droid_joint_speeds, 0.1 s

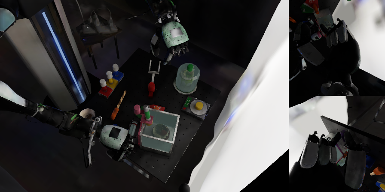R joints -51 -61 67 -151 -49 81, 518 -236 27, 26 37 -89, -87 -31 -38, 11, tips 42 92 66, 44 54 71, 24 75 5, 38 75 -8, 53 71 -22. L joints -1 -47 53 19 24 32, 442 127 176, -22 -60 -77, 94 -34 0, 35, tips 21 -104 76, 22 -42 77, 16 -73 12, 32 -74 0, 49 -73 -10. Camera 724 -396 902, -28 41 -87, 82 57 0

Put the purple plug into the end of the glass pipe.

[0.02, -0.04, -0.06, 0.08, -0.03, -0.13, 1.00, 0.000, 0.000, 0.000, 0.000, 0.000, 0.000, 0.000, 0.000, 0.000, 0.000, 0.000, 0.000, 0.000, 0.000, 0.000, 0.00, 0.00, 0.00, 0.00, 0.00, 0.00, 0.56, 0.000, 0.000, 0.000, 0.000, 0.000, 0.000, 0.000, 0.000, 0.000, 0.000, 0.000, 0.000, 0.000, 0.000, 0.000]
